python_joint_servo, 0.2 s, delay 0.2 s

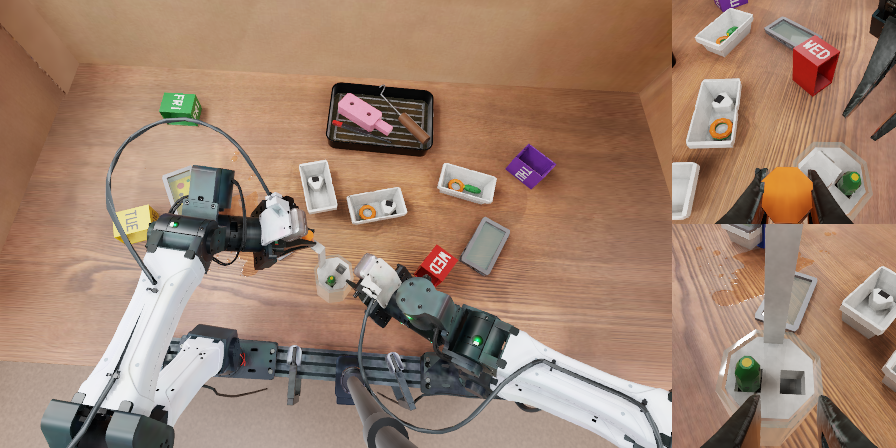R joints 64 46 23 -8 9 -2, 149 -3 164, 52 69 -51, 83 -55 10, 27. L joints -6 60 47 -51 55 58, 201 93 220, 18 -84 -51, -98 -21 1, 20. Camera -19 39 858, 37 1 -93, 6 -100 1
right.servo_j([1.119, 0.804, 0.401, -0.138, 0.150, -0.032])
right.gripper.move(0.027)
left.servo_j([-0.102, 1.046, 0.829, -0.884, 0.958, 1.018])
left.gripper.move(0.020)

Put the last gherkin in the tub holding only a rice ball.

right.servo_j([1.190, 0.782, 0.376, -0.073, 0.174, 0.059])
left.gripper.move(0.000)
